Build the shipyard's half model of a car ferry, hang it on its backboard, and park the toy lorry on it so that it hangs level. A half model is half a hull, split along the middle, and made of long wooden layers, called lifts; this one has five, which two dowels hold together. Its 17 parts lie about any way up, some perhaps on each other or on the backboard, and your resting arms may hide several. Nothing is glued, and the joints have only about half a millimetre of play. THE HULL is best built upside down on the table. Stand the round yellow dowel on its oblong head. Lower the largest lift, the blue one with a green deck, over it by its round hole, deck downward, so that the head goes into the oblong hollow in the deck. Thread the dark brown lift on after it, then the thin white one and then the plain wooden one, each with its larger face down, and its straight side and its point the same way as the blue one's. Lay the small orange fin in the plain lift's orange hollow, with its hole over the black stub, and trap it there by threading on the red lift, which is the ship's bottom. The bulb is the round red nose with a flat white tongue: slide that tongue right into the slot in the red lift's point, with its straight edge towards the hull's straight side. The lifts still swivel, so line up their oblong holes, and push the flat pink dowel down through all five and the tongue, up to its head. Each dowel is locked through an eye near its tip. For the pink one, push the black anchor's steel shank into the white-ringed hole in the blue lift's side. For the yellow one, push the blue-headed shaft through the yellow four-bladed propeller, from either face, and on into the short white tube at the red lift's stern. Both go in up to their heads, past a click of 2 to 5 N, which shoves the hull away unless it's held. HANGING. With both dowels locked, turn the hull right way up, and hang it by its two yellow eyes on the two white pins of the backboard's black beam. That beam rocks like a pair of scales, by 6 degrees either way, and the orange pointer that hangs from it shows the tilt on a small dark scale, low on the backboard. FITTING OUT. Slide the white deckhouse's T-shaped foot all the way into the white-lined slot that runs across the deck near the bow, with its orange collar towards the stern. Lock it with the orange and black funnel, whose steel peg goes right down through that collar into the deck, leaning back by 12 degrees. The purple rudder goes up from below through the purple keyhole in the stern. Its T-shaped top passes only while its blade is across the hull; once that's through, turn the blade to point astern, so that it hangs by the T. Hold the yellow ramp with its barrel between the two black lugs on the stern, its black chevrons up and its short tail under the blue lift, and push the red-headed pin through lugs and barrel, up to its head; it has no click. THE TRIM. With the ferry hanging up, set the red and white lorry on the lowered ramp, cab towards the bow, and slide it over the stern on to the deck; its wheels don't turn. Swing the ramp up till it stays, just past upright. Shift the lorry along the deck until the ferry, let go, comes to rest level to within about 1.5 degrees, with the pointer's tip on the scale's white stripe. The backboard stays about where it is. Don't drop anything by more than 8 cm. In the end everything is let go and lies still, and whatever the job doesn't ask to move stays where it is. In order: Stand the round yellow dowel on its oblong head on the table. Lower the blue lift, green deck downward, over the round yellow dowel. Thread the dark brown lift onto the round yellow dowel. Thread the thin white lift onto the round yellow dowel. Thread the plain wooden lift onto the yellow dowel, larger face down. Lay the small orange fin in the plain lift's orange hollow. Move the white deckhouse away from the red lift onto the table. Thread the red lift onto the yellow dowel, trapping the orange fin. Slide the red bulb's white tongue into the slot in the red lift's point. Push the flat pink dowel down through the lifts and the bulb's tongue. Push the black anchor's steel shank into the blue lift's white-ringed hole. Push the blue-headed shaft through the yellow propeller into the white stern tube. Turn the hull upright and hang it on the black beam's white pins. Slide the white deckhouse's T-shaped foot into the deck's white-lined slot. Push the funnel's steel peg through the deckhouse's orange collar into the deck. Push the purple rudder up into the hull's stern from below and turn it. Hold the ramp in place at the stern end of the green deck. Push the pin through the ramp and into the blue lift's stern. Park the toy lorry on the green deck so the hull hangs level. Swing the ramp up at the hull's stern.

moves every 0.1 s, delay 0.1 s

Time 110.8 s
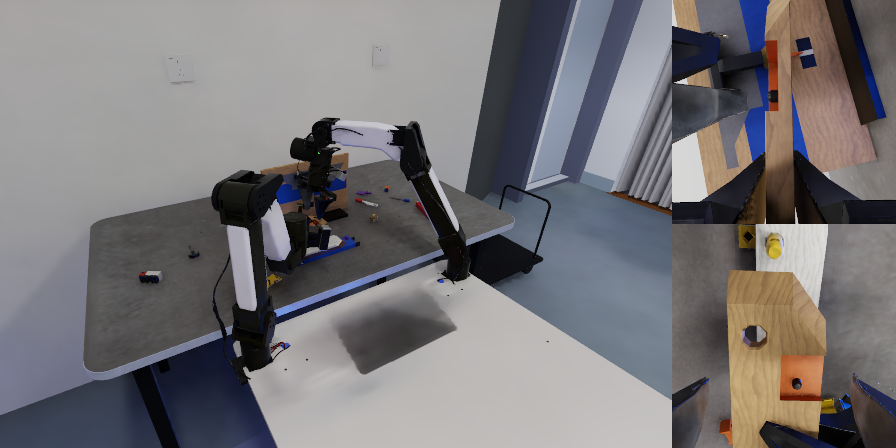C530 R486633494485598486553496415071 L477634492497512599483598487011

R496505499
R497507499
R497507500
R497506500
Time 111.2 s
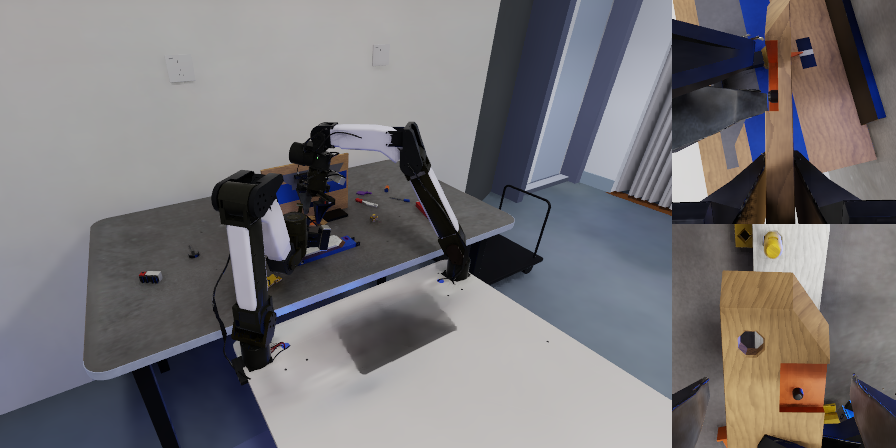C530 R486635494485598486553496415071 L477634492497512599483598487011

R498507500
R498507499
R498503500
R498499500
